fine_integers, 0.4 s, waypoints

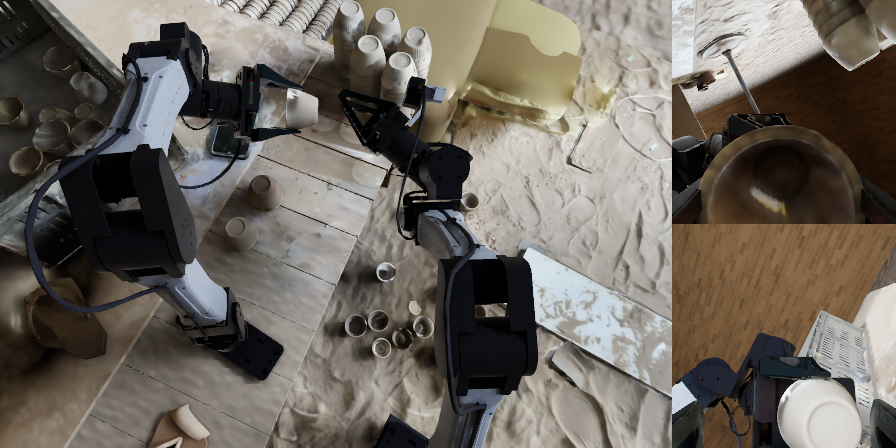R 393 203 227, 9 96 25, 39 19 -90, 83. L 352 286 196, 59 -72 -37, 79 42 44, 67. Camera 48 13 785, 28 17 -94, 53 -85 0
39266,20337,22718,-13159,-1910,-4067,8309,35175,28557,19552,12472,15076,-2631,6711

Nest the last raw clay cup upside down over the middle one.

38922,20635,22094,-13144,-1922,-3999,8334,34806,27855,21335,11980,14708,-2825,6404
